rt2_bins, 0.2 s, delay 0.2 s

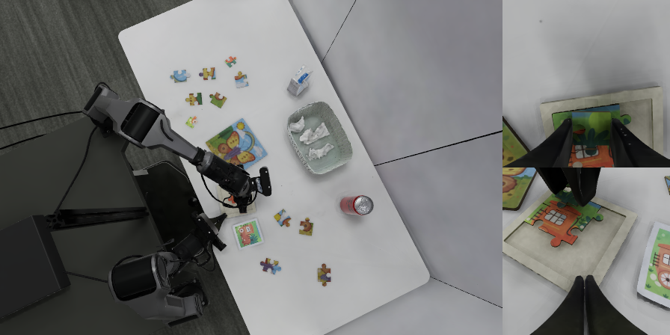R 179 -127 16, 77 25 -58, 32 -95 1, 0. L 277 -82 30, 6 -13 -99, -33 -94 11, 28. Camera 275 -124 1032, 5 10 -99, 91 -40 1

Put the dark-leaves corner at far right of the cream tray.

0 128 128 128 128 128 128 254 127 123 124 136 128 130 190
